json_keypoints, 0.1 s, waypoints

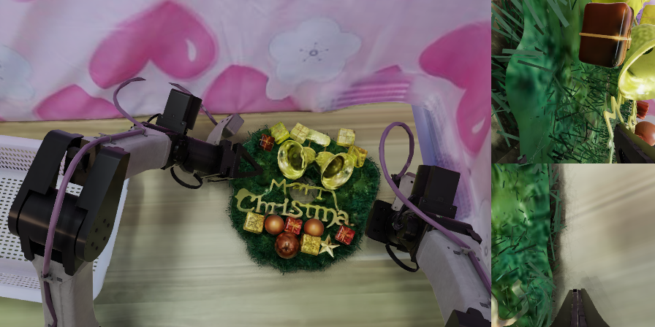R 257 -277 35, 32 4 -95, -27 -95 -13, 0. L 352 -22 31, -5 -84 -53, -18 -52 84, 49. Camera 57 -26 839, 36 1 -93, 4 -100 0
{"right": {"points": [219.2, -281.6, 149.0, 259.9, -267.2, 36.6, 254.4, -286.3, 34.0]}, "left": {"points": [358.5, 79.1, 95.0, 346.0, -39.9, 59.5, 358.4, -4.3, 2.1]}}

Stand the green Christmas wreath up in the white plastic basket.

{"right": {"points": [234.3, -284.6, 137.3, 274.3, -267.6, 25.0, 270.0, -286.9, 22.3]}, "left": {"points": [356.1, 83.9, 92.6, 347.3, -35.1, 56.1, 359.5, 1.0, -0.6]}}
